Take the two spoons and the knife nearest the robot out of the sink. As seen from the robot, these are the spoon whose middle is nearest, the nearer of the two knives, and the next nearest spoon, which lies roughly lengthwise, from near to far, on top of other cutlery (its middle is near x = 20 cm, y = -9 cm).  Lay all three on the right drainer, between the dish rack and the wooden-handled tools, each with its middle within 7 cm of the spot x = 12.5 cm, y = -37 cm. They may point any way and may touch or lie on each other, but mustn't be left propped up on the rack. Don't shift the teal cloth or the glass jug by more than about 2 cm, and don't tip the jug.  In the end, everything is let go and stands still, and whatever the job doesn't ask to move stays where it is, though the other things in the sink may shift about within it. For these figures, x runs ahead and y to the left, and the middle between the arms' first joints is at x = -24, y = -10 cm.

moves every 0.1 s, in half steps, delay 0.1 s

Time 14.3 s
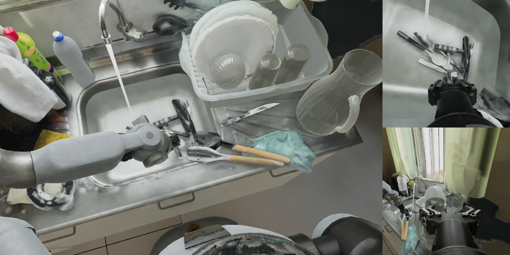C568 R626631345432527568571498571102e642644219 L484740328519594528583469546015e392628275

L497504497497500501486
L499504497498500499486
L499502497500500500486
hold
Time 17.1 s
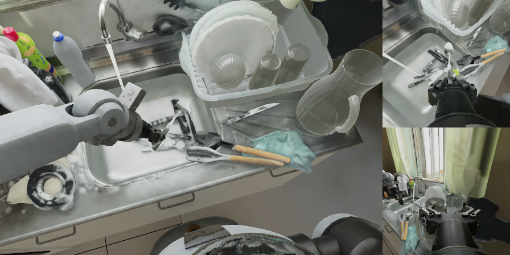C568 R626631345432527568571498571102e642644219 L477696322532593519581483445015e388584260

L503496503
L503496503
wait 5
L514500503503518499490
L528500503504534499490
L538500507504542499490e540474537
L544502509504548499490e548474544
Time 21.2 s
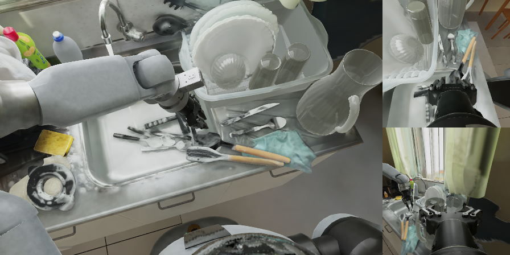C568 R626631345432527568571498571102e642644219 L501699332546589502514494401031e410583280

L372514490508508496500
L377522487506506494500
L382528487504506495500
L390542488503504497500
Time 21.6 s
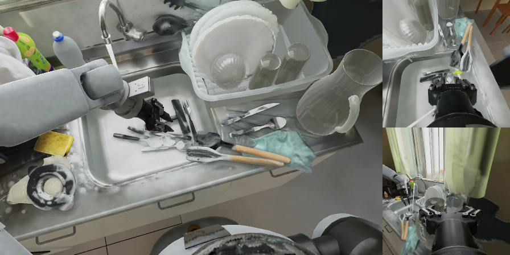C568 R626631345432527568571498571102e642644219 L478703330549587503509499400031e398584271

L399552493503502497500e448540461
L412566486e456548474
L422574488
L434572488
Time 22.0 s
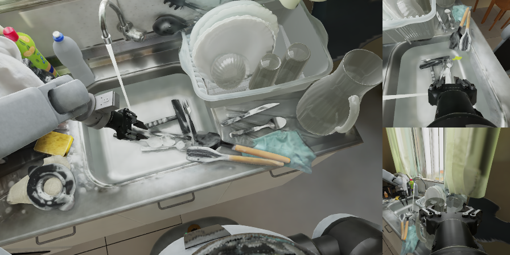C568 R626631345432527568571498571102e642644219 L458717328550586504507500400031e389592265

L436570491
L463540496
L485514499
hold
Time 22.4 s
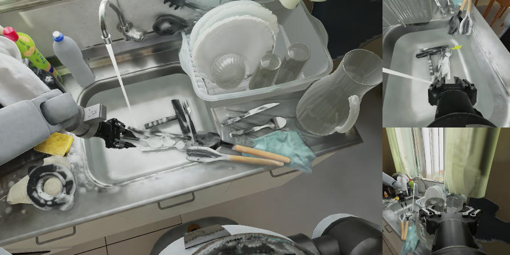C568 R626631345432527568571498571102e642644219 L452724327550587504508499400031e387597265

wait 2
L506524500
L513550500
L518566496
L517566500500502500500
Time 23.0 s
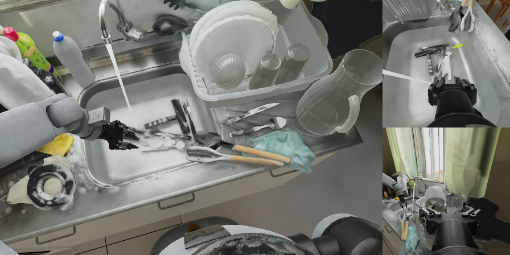C568 R626631345432527568571498571102e642644219 L454732327550587504508500400031e388600268

L515554501502502501496
L511542499
L511528499e502526507
L510522501e501522504
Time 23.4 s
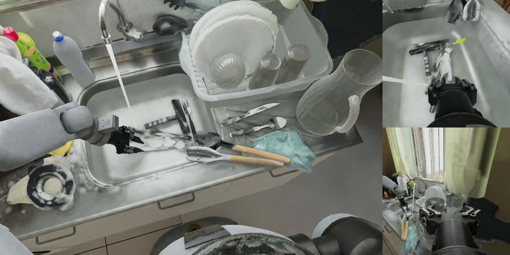C568 R626631345432527568571498571102e642644219 L456742327550587504507501400028e390606272

L506512502
L500506500
L502502501500500500472
L503502499500500500472
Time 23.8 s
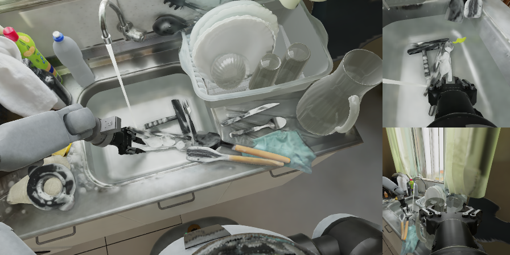C568 R626631345432527568571498571102e642644219 L457743327550587504507501400017e390608272

L502500501500500500484
L502500501500500500486
L501500498500500500486
L501500498500500500486
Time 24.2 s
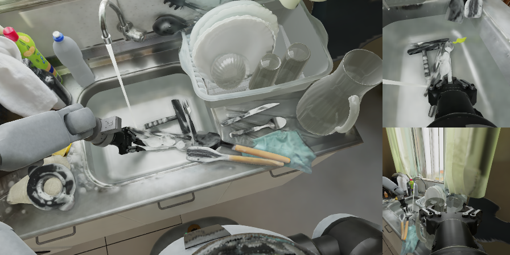C568 R626631345432527568571498571102e642644219 L457743327550587505507501400015e390608272

hold
L489498488
L479498476
L473490467
L474480466498498499490
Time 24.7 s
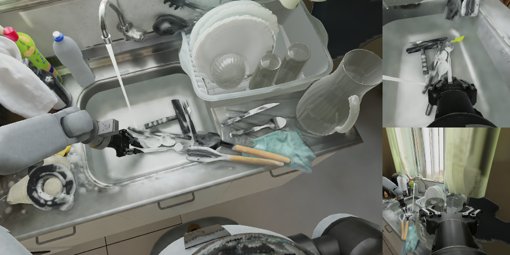C568 R626631345432527568571498571102e642644219 L454743324549587505507501400015e387606268

L479438474499494497490
L484402480500492500490
L491382484501490498490
L495380479501490498490e466458408
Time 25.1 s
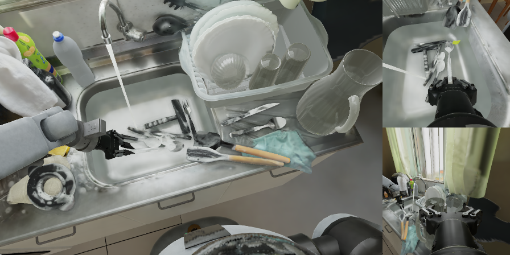C568 R626631345432527568571498571102e642644219 L450725320549587508513501401015e382598256

L509386480500490500490e472468416
L534384486501490498490
L562406492501492498490
L574432494501494498490
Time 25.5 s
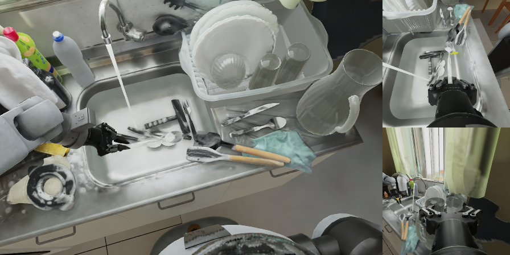C568 R626631345432527568571498571102e642644219 L454703318548587512523501403015e378591244

L549466492
L516488497
hold
hold
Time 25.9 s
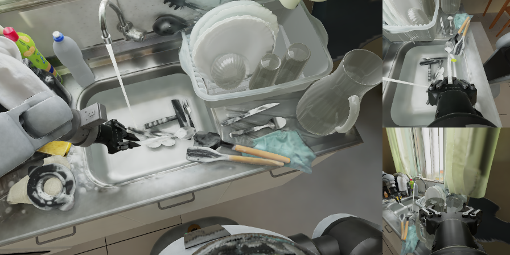C568 R626631345432527568571498571102e642644219 L460699317549586512523501403015e380588246

L543500511500496500490
L586498519502494501490
L620494520502498501490
L626494522502496501490
L629494525502496501490
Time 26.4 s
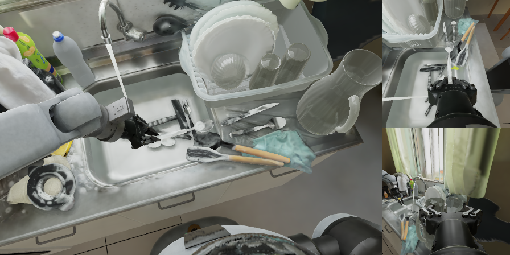C568 R626631345432527568571498571102e642644219 L485698324547587516529502404015e390587261

L629496525502496501490
L627494529504496499490e592476589
L627494531504496499490e605470583
L620496533504494501490
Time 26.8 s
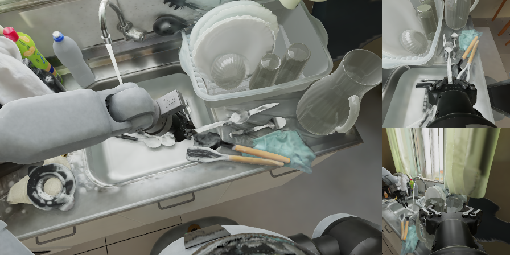C568 R626631345432527568571498571102e642644219 L509697328547586519532504405015e404585277

L619498535504494501490
L602518529e596506559
L584536527502496501490e586514551
L552550522
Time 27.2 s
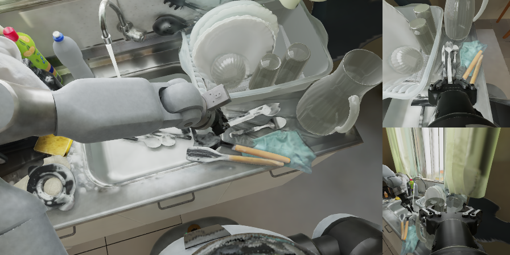C568 R626631345432527568571498571102e642644219 L530701334545586522535506407015e422586290

L535552514
L517540512
L506532508
L501516504500500500514
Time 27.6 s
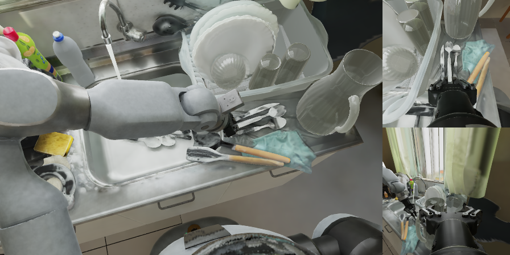C568 R626631345432527568571498571102e642644219 L535709335545586523536506407015e430591295

L499508502500500500510
L499502502500500500508
hold
Le494508500
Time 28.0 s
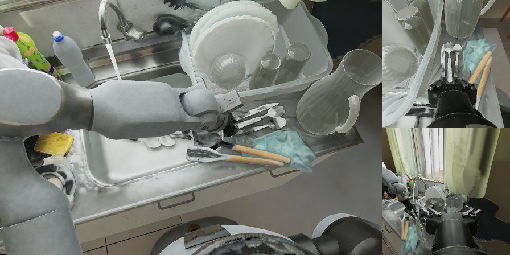C568 R626631345432527568571498571102e642644219 L535710336545586523536506407024e430592295

Le494508500
hold
hold
hold
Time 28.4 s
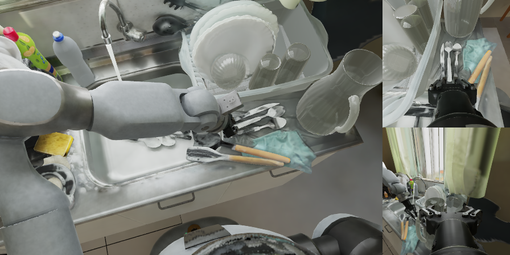C568 R626631345432527568571498571102e642644219 L535710335545587522535506407024e429592294

L492474497
L483450494
L471434486498504499500
L462432476498506499500
L448436474496508501500
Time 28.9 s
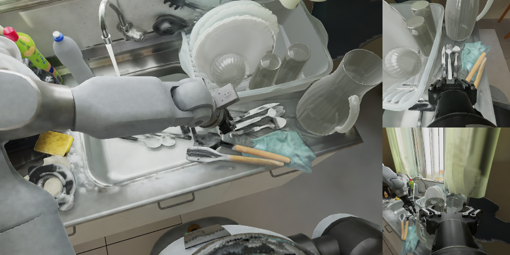C568 R626631345432527568571498571102e642644219 L529698334545587521535505406024e423584289

L440440465493512502500e468428445
L442448472495510502500e481426445
L445456477496508505500
L467480484497504503500
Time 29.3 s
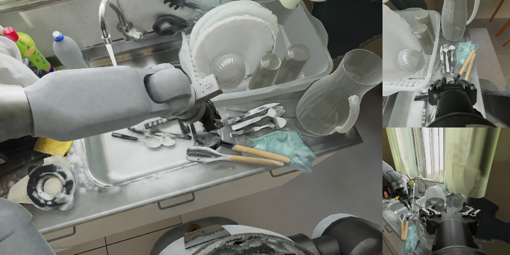C568 R626631345432527568571498571102e642644219 L518686328546588514527501404024e417573280

L489496496
L498506495e506494500
L497504497
L498504495
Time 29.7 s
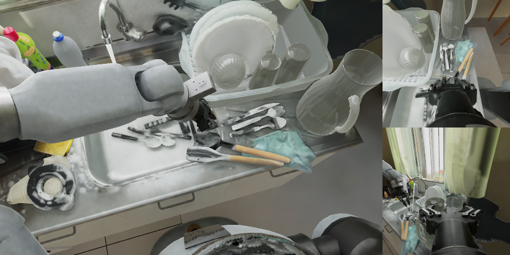C568 R626631345432527568571498571102e642644219 L517685328546588514527501404024e416571277

L499502497
hold
hold
hold
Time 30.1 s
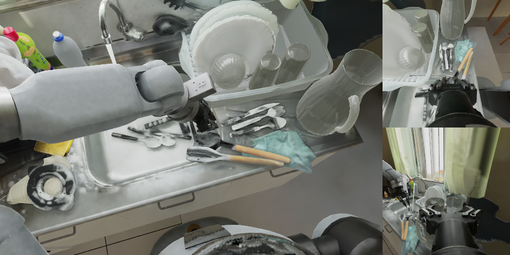C568 R626631345432527568571498571102e642644219 L517686327545588513527501404024e416571277

hold
hold
hold
hold
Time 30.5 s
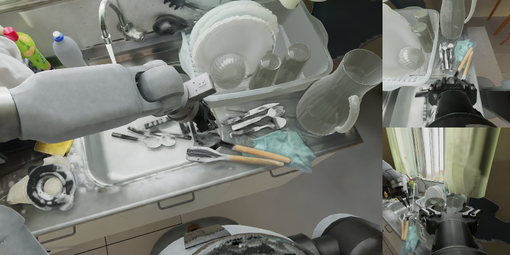C568 R626631345432527568571498571102e642644219 L517686327545588513527501404024e416571277

hold
hold
hold
hold
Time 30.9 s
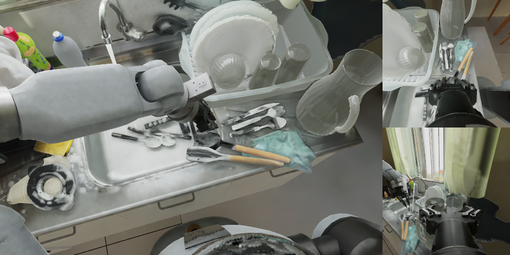C568 R626631345432527568571498571102e642644219 L517686327545588513527501404024e416571277

hold
hold
hold
hold
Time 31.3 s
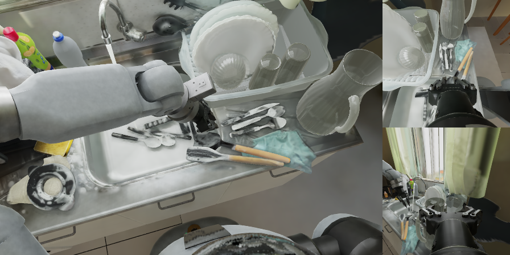C568 R626631345432527568571498571102e642644219 L517686327545588513527501404024e416571277

done
